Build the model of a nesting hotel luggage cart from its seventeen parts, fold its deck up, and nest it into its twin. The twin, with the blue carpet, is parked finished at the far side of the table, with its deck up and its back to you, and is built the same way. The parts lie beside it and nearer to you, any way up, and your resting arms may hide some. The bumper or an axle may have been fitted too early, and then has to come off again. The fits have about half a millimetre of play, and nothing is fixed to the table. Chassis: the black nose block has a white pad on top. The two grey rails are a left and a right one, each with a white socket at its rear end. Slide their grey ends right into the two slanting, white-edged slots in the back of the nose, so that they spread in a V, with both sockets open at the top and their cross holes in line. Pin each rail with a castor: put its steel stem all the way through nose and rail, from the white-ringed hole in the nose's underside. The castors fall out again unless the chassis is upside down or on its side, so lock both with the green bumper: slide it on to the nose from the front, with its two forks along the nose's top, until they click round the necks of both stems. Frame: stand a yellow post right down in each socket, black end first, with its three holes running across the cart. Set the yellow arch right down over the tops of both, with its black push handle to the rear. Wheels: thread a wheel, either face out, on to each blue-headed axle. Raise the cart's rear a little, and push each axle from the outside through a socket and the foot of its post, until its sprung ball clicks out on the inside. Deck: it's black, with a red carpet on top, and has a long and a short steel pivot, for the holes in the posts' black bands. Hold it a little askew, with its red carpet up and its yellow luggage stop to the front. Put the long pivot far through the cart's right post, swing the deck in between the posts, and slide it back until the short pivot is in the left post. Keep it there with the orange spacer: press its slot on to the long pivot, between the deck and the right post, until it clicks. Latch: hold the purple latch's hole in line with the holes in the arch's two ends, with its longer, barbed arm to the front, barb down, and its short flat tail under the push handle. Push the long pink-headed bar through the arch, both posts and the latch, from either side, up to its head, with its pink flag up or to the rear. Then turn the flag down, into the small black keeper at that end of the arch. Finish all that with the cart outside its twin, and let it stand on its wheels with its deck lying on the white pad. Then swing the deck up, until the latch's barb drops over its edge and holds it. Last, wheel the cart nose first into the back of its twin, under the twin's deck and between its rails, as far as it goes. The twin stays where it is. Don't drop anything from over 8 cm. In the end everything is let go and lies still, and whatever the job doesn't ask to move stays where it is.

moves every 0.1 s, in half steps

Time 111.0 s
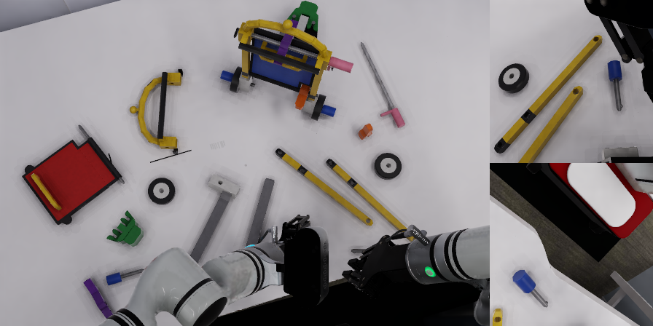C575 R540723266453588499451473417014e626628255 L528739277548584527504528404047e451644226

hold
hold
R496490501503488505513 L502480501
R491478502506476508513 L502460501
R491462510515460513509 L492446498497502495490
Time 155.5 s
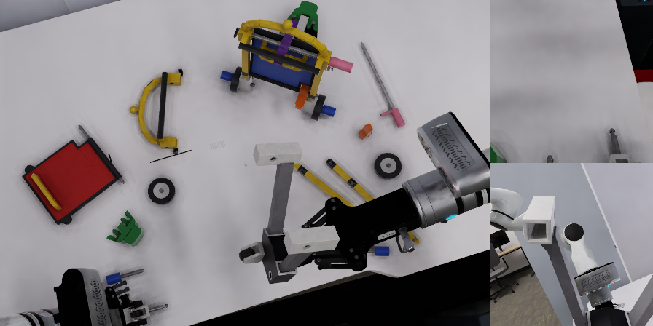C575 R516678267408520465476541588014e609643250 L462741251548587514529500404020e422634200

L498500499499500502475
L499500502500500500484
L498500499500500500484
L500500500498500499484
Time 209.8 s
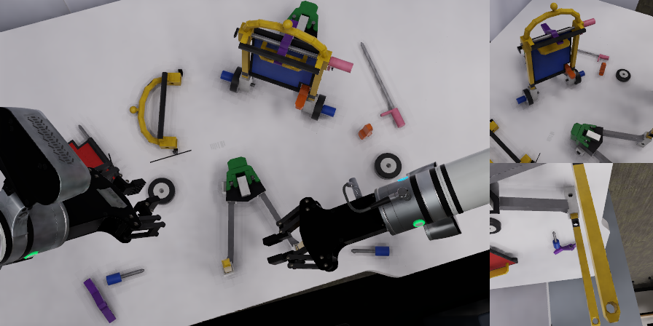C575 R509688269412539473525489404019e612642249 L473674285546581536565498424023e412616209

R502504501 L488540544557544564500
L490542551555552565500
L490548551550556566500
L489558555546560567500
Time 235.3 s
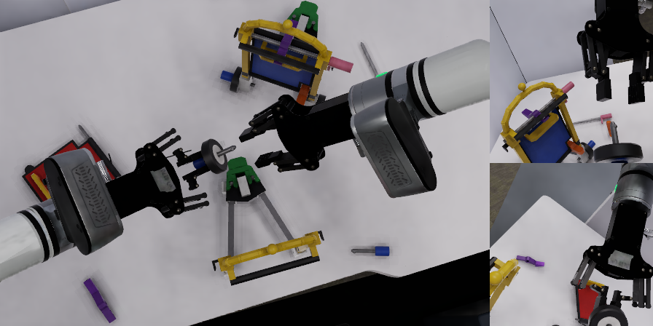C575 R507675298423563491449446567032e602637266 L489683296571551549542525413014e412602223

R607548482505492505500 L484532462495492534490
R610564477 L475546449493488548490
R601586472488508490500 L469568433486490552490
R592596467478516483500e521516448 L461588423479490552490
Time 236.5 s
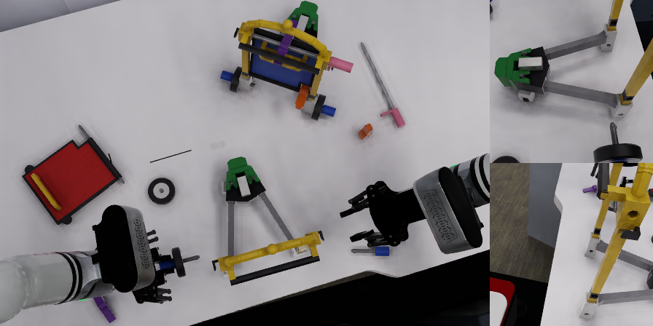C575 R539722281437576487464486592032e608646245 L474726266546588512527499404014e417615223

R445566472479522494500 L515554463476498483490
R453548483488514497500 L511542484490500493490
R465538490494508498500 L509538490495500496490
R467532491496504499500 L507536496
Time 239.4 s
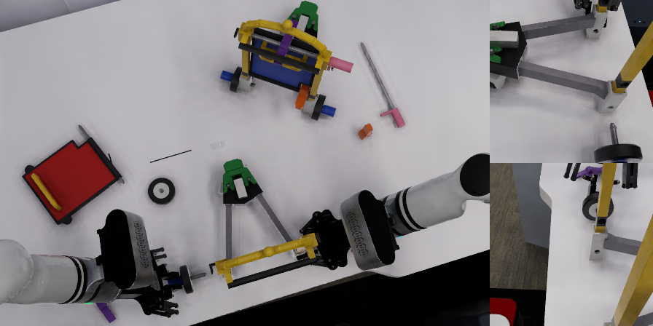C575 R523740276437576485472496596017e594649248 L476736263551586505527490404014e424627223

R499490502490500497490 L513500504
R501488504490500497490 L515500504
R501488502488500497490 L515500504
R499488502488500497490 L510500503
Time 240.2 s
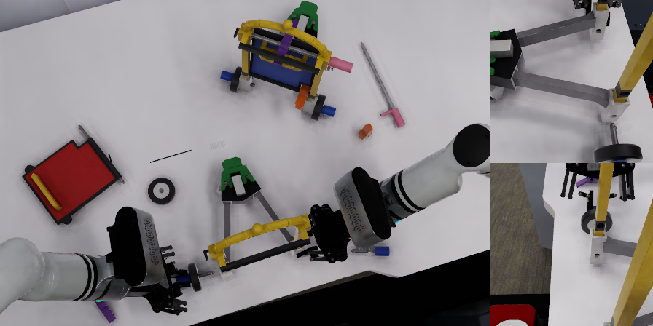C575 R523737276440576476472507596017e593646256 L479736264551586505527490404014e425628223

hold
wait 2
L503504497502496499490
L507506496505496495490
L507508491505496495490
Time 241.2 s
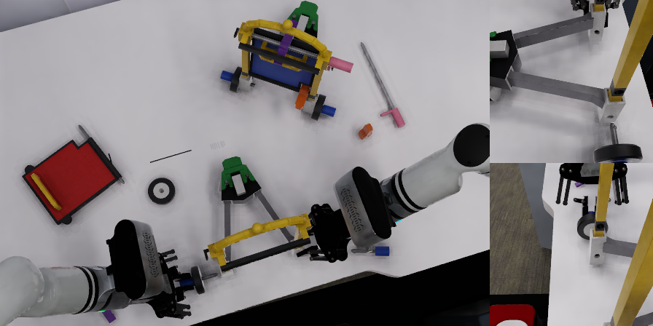C575 R523737276440576476472507596017e593646256 L480738263553584510529493405014e424630219

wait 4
L502500501
L504500501
L506500502
L506500502
L504500501
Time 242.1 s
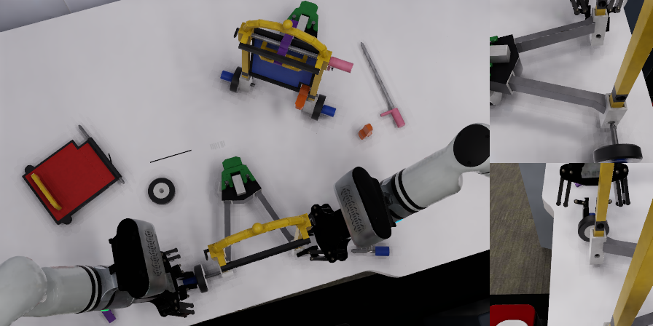C575 R523737276440576476472507596017e593646256 L481738263553584510530493405014e425630220

L504502501
L504502501
L504502501
L502502501
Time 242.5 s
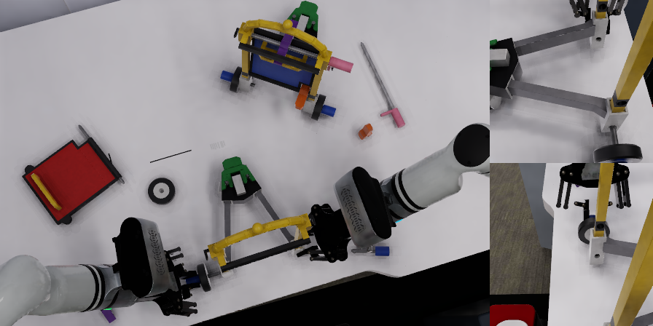C575 R523737276440576476472507596017e593646256 L482738264553584510529493405014e425630220

L502500501
L504500501
hold
hold
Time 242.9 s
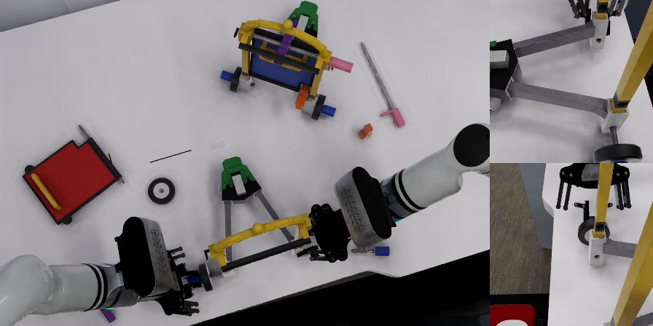C575 R523737276440576476472507596017e593646256 L483738264553584510529493405014e425630220

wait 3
L504500501
L508500502500496500490
L510500501
L506500500
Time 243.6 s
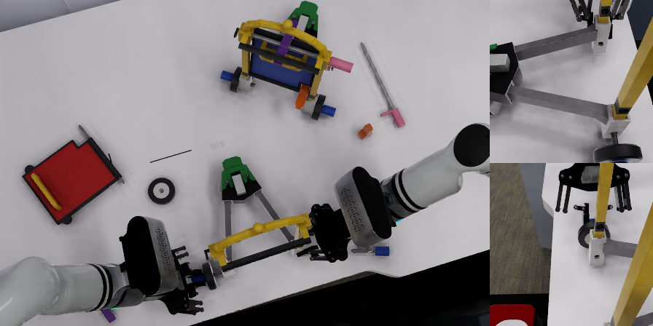C575 R523737276440576476472507596017e593646256 L485738264553584511531493405014e425630221

hold
hold
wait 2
L508500502
L515498504
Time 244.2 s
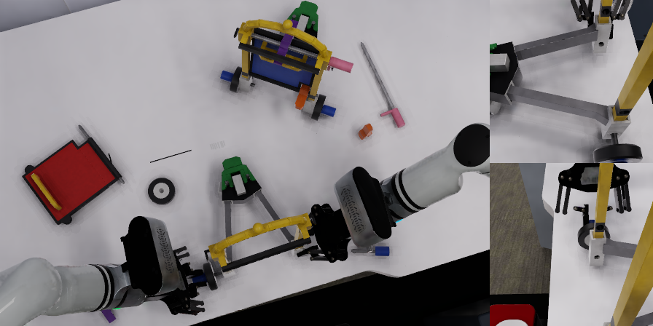C575 R523737276440576476472507596017e593646256 L485738264553584511531493405014e426630221

L519498507
L515498506
L509500505
L507500504
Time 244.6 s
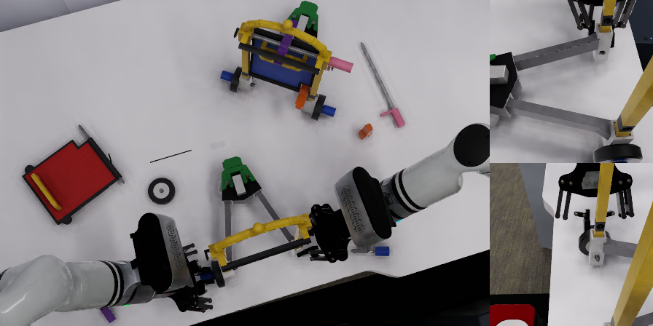C575 R523737276440576476472507596017e593646256 L488738265553584511531493405014e426630222

L506500502
L505500504
L505500504
L504498501
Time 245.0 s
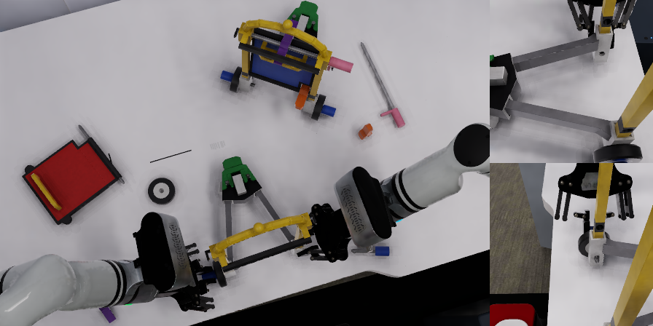C575 R523737276440576476472507596017e593646256 L489738265553584511531493405014e427630223

L504498501
hold
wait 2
L502500501498500499514
L502500501498500499509
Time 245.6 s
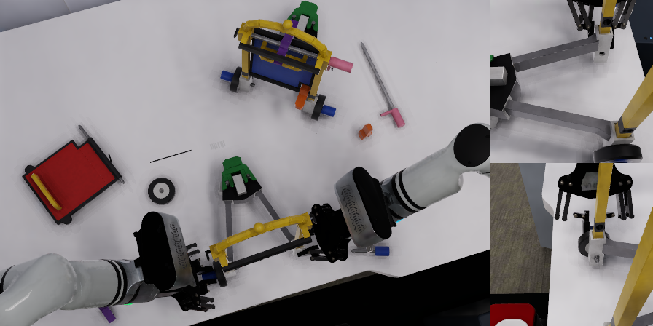C575 R523737276440576476472507596017e593646256 L489738265553584510531492405019e427630223

L501498502500500500507
hold
hold
hold
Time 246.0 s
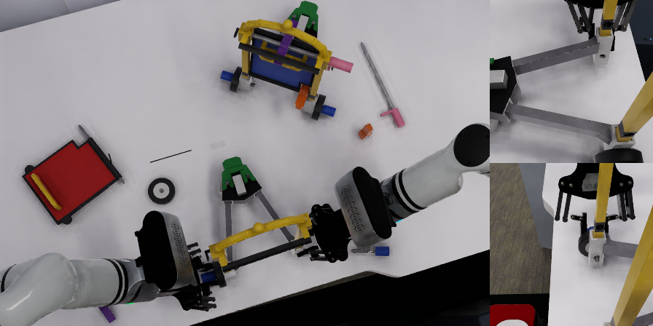C575 R523737276440576476472507596017e593646255 L489737265553584511531493405023e427630223

hold
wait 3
R500506500506500502490 L494496498
R500510500510500503490 L490490497
R501514498512500503490 L491486495
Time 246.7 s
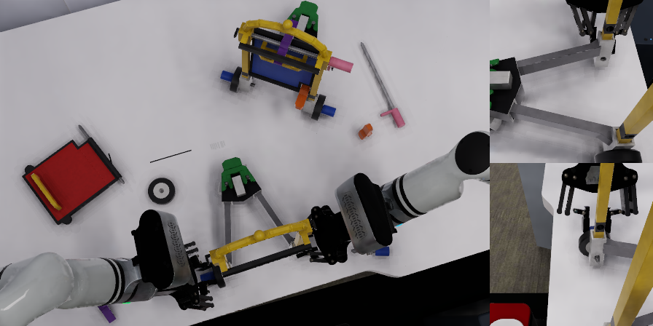C575 R523738276439576479472503596017e594647253 L488736266553584511531493405023e426629223

R502514499512500503490 L489486495
R502508499506500502490 L489486495
L487486494
L489488495
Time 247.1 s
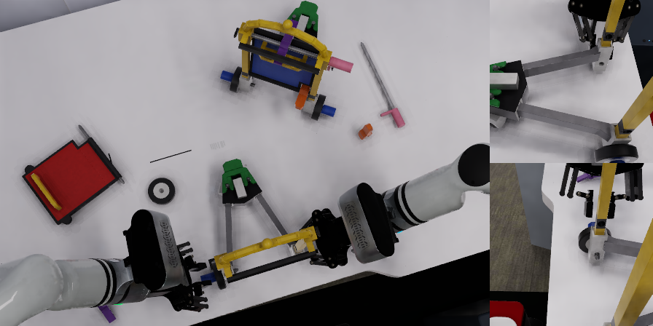C575 R523739276438576482472499596017e594648251 L486733265553584511531493405023e423626223

Re510494507 L489488495
Re510494507 L495494495e493500488
R505500505 L497498497e497504489
L499502496
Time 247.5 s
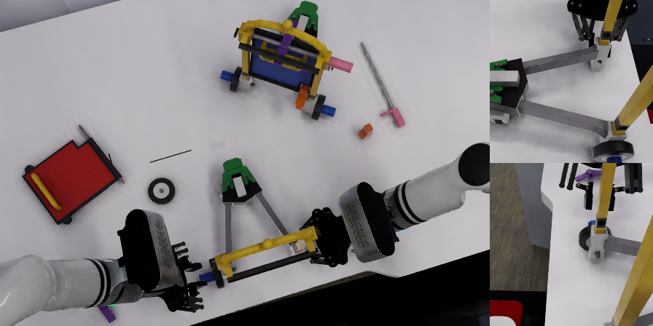C575 R523739276438576482471499596017e595648252 L485732265553584511531493405023e422626221

hold
hold
hold
hold
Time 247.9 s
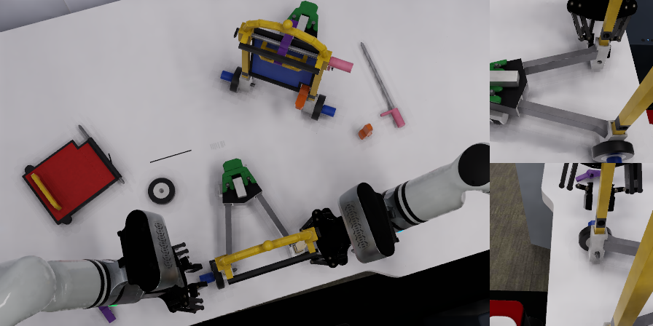C575 R523739276438576482471499596017e595648252 L485732265553584511531493405023e422626221

hold
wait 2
R500500500500500500514
R500500500500500500513
R500500500500500500511
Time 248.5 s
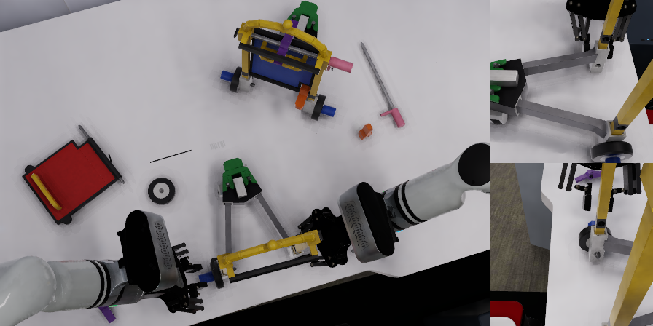C575 R523739276438576482471499596027e596648252 L485732264553584511531493405023e422626221

hold
hold
hold
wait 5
R512486503 L494492507507508504536
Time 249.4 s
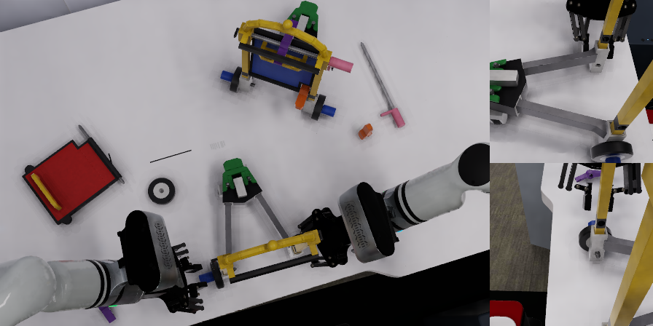C575 R523739276438576482471499596028e596647252 L485732265553584511530493405028e422626222

R523472506 L488486513512516508536
R537462508 L481488532524534517525
R545460508501502498500 L479496546534550526506
R565476504503510490500 L480496559539564532500
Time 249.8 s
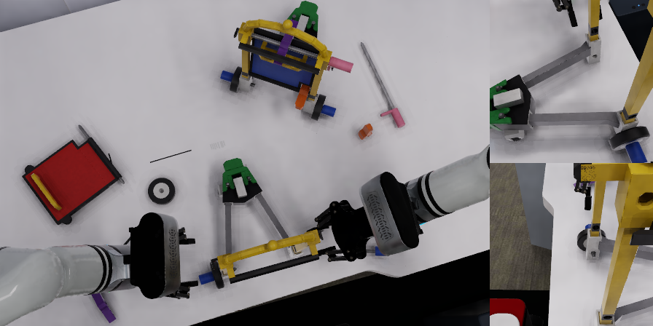C575 R530731278438577484473499596028e604646249 L481730271544589513502514401058e423622226

R584494498503514482500 L477496562542574536500
R613510490505522474500 L477498566539576538500
R631516491506528471500 L478498564535578539500e532490542
R630520486507528473500 L477498566531578540500e537496539
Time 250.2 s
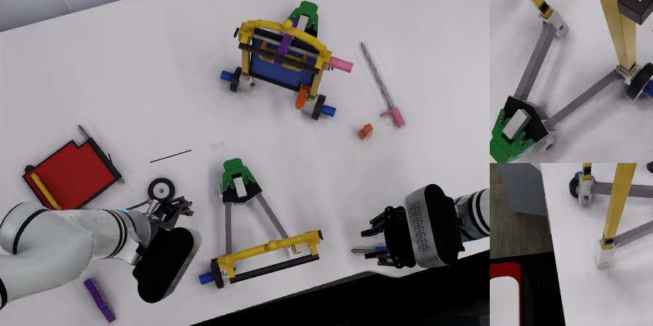C575 R552733277451587496490499599028e616643237 L476730284527594518444531423058e428618236

R615516488509526475500 L476498564528578543500
R582510489505518483500e515494440 L478498564524580542500
R556506493503512488500e502500457 L480498565521582543500
R520502495501506496500 L480498557514568539500e546508527
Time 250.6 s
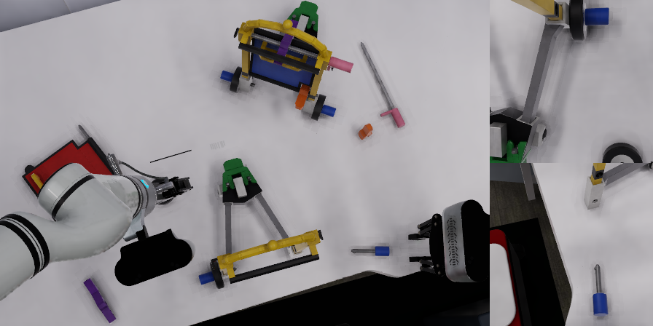C575 R567735276461592504501496600028e620642227 L470730297510597524405517472058e437616244

R504502495 L486496550511560536500e543516518
L488500534506542524500
L496498524503530518500
L499498512502512509500
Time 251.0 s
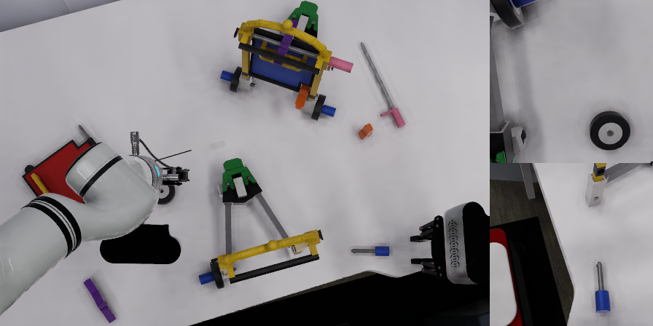C575 R568735275461592504502496600028e620642226 L468730303501597526400501500058e443618247

L501500504e503508497
Le497508495
hold
hold
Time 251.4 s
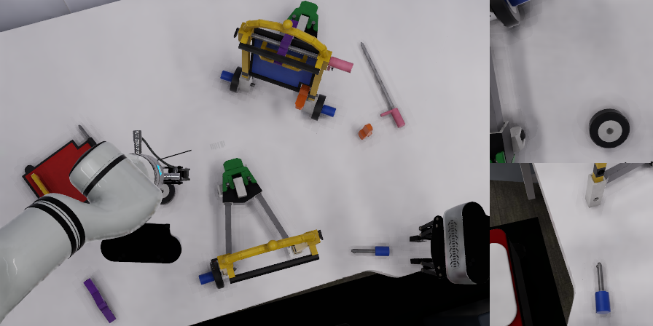C575 R567735275461592504502496600028e619642226 L468730304500597526400500501058e443619246

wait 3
R483502502 L501512488
R465506501 L500526477
R454512502 L502538469
R453514504 L503540474e501538475
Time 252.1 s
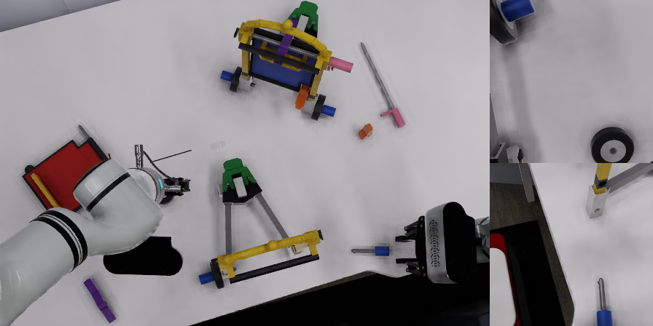C575 R561737275461592504502496600028e616644227 L468735300500596526400500501058e443622245

R466520503 L502536486e508540477
R477524502 L498534493
R485524500500500500493 L501528502499500498492
R487524501500500500493e479510500 L505526505499500498492
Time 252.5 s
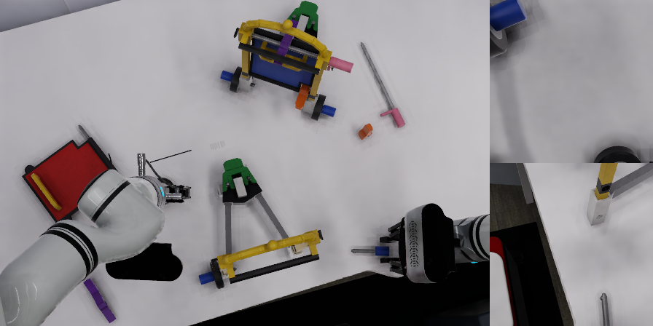C575 R557741276461592504502496600025e613646229 L468741299500597526400500502054e446627242

R494514500500500500495 L503516503501498498495
R496504501 L504506499
R499500502500500500478 L502500499500500500460
R500500500500500500478 L501500498500500500460
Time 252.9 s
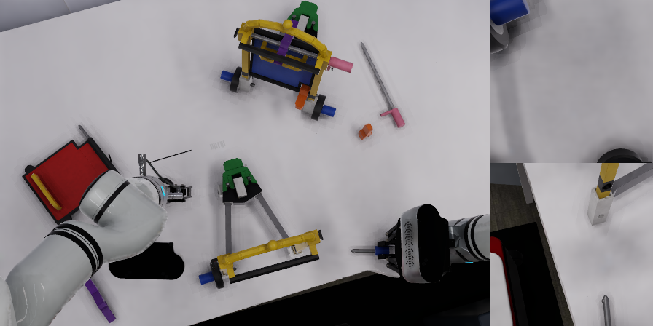C575 R556743276461592504502496600014e611647229 L468743300501597526400501501043e448629242

R500500500500500500487 L501500498500500500460
R500500500500500500487 L500500500500500500460
R500500500500500500487 L498500499500500500460
hold
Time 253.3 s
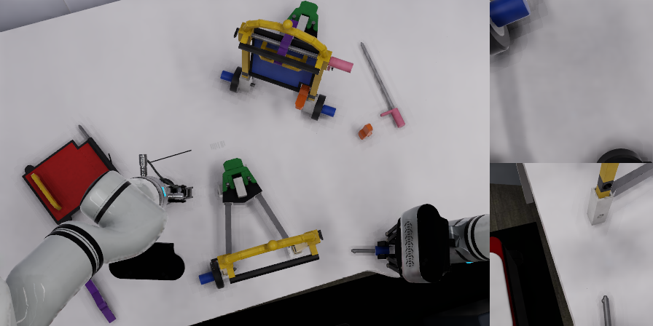C575 R556743276461592504502496600014e611647229 L468743299501597526400501501043e447628242

hold
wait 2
R500482500 L500482500
R500462500 L500464500
R496448507500500506490 L505448504499496496490
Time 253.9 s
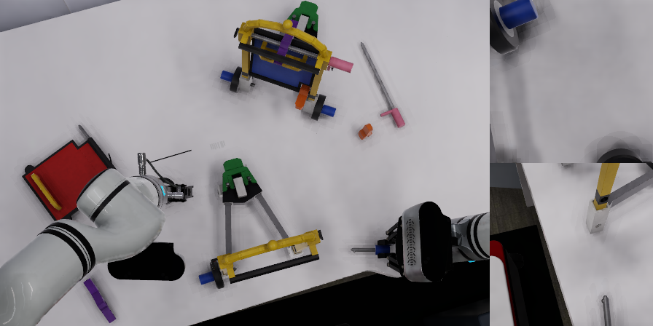C575 R555738276460591504502497600014e612646229 L469738299502597526400502500043e444626242

R490442514499500512490 L513440504497490489490
R471426529494500528490 L541424503495478474490
R453412541491498539490 L560414502492466462490
R444400553489500547490e497494557 L574402502486460455490
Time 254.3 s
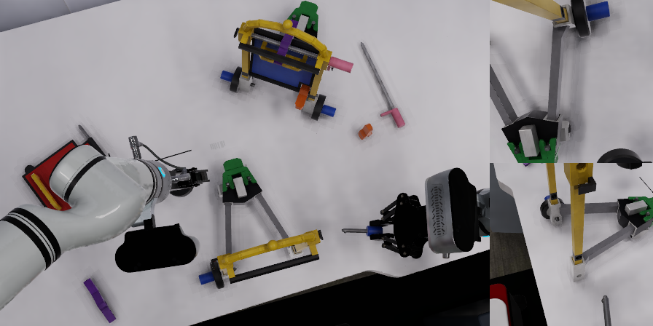C575 R548722282441581500502501600014e615644235 L479722299518596523404522481043e437619242

R439392554486500552490e484498564 L577398499480456451490
R433390554485498554490 L584392498477454450490
R434392552486498552490 L586394497472456451490
R444410545488500542490 L585394499470460452490
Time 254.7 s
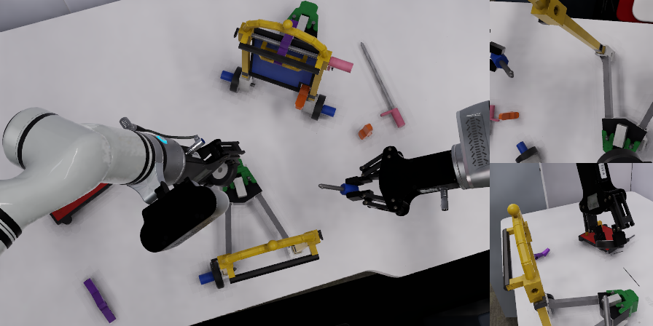C575 R536700293416554493499511599014e612643248 L496701299544588516429545447043e433615242

R455428535491498533490 L585392501468460452490
R464450523494498521490 L573404499468466458490
R469460516497500512490 L565416499470474465490
R471472507 L548440499478482475490
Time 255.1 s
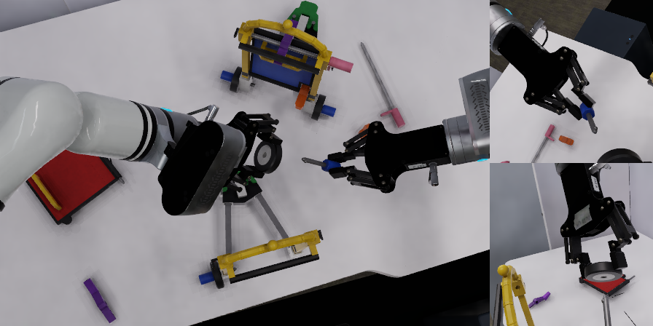C575 R529691297410542491497515599014e608642255 L510683299564576511457547423043e433613243

R470476504 L536458498486488482490
R481486501 L517480498494494492490e499490504
R492496500 L506492500e499490504
hold
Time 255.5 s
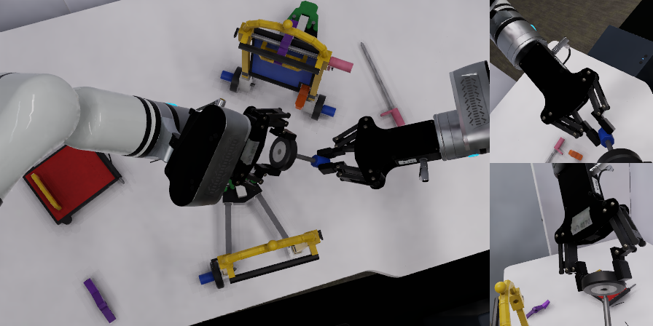C575 R526688298409541491497515599014e607642254 L513679298568573510463546419043e433612243

hold
hold
R496498499501502502490
R494496498
R492494500
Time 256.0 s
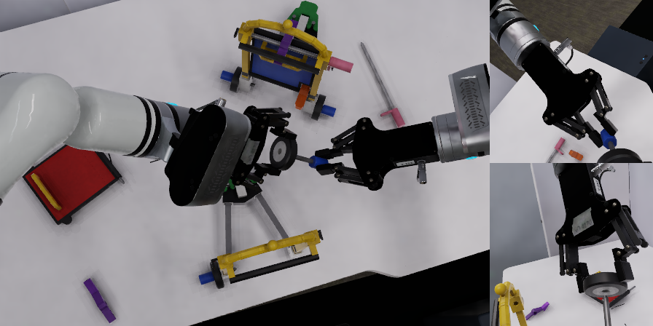C575 R525688297409541492498514599014e607643254 L513679298568573510463546419043e433612243

R491492502
R489492501
R490492499
R494496500
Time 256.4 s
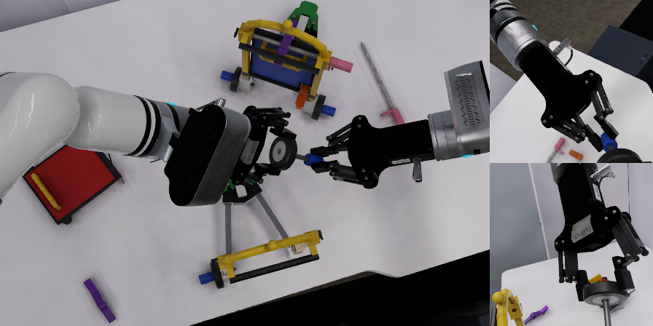C575 R523687298409541492498514599014e607643254 L513679298568573510463546420043e433612244

hold
hold
hold
R490492499
R481486501
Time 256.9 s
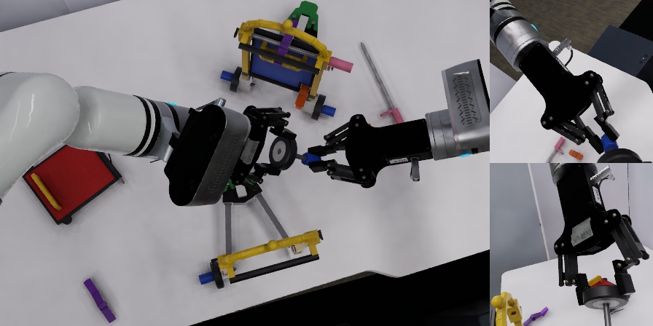C575 R522686298409540492498514599014e607643253 L513679298568573510463546420043e433612244

R477484502502502499490
R479484502
R485488500
R489492501
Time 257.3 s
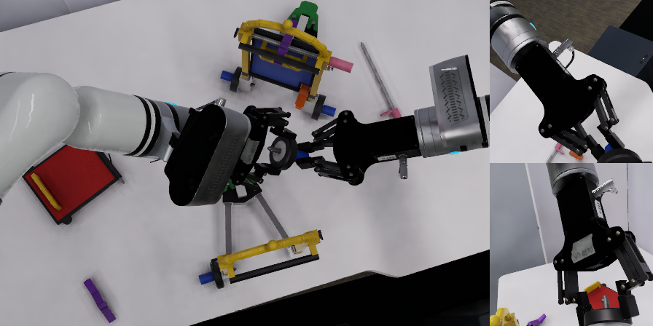C575 R518683298409541494499514599014e606644253 L513679298568573510463546420043e433612244

R492494500
R494496500
R496498501
hold
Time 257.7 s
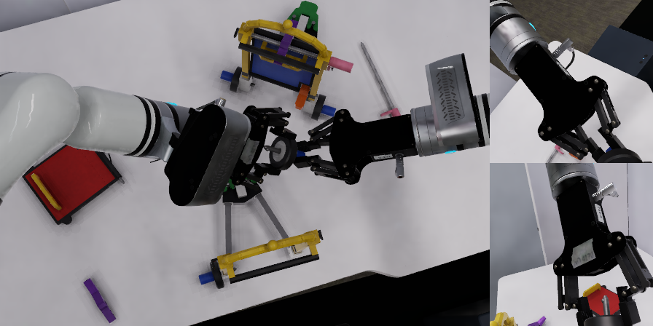C575 R517682298409541494499513599014e606644253 L513679298568573510463546420043e433612244

hold
hold
hold
L502500501500500500514
L502500501500500500513
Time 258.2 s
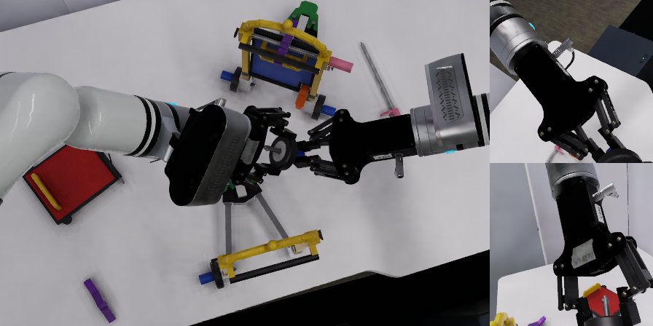C575 R517682298409541494499513599014e606644253 L513679298568573510462546420048e433612244

L500500500498500499511
hold
hold
hold
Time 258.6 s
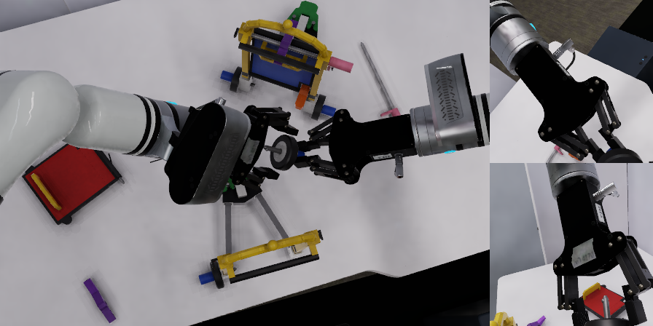C575 R517682298409541494499513599014e605644253 L513679299568573510463546419055e433612244

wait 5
L488486499
L474470497502500501500
L460464489502496501469
L450466478499490502469
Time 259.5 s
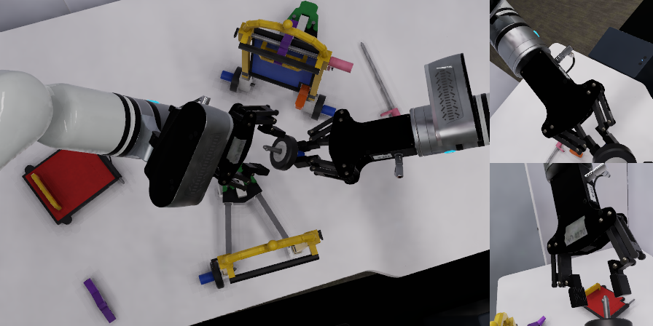C575 R517682298409541494499513599014e606644253 L508673297568573511464546419036e427609240

R510518493504498495490 L435474451495478505479
R520536487510496488490 L424480431494466507500
R537572477517494476490 L413512411489464509500
R550596470523490469490 L409538402487466509500
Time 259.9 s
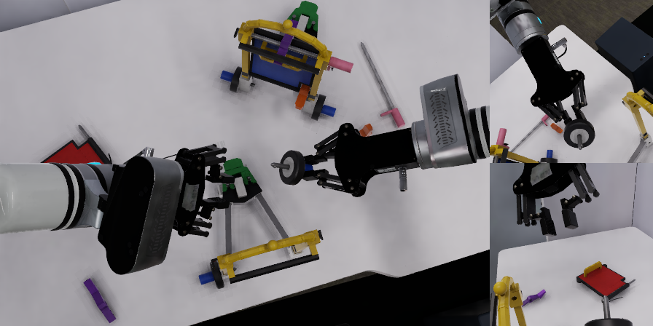C575 R522692295415552494496504600014e607644250 L494672282561576521482539410024e413603223

R560616463527486462490 L419570403483474510500e457472409
R565622460530486460490 L432592408480480511500e476486435
R564622457528484460490 L449606422478480506500
R563620459523484461490 L460614427476480504500
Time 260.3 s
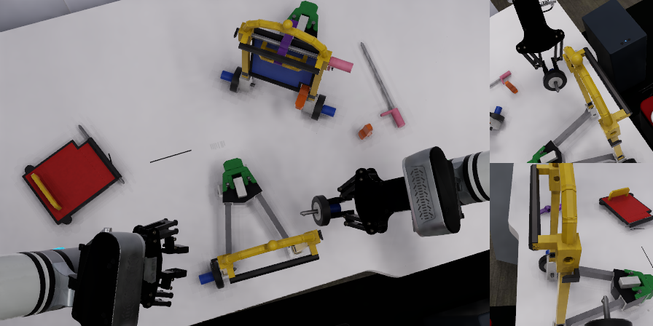C575 R534716286433574498483487598014e610646241 L482691264554582518494525403024e408604210

R548596470519486470490 L496616462474466491500
R536576477515488477490e485512471 L529614493470452479500
R521556485508492486490e483512481 L546586513477458479500e532576511
R511548489502496492490 L546562515482470483500e531556515
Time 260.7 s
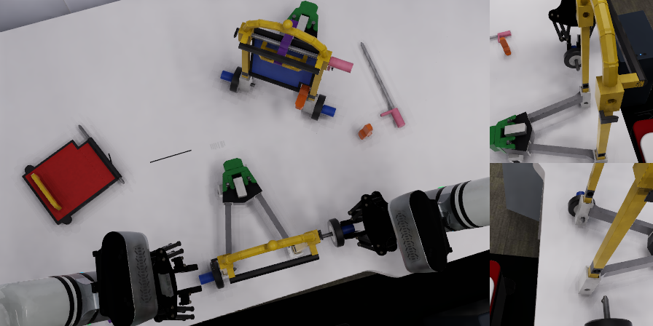C575 R541731282444583500473482595014e608648237 L486711263558579519523506403024e412618209

R505544495 L538542521491482489500
R502540499 L532536513495490495500
R498522499 L527530507
R498508499 L523530506
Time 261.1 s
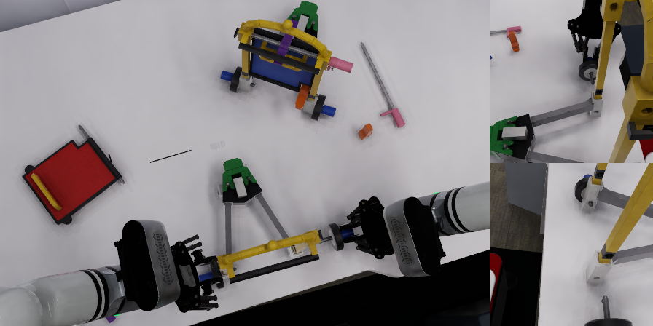C575 R541737282445584500472482594014e606649237 L492718266560578520530502405024e417624212

L514518502
L506506500
hold
hold
L508512502
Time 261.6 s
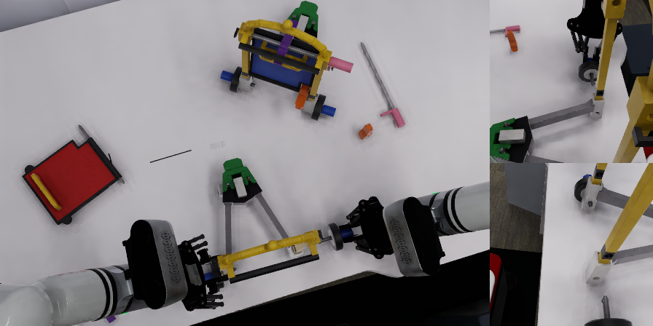C575 R541737282445584500473482594014e606649237 L493719267560578520530502405024e419626213

L515522504
L520524503498502499493
L518522503498502499493
L512510501500500500495
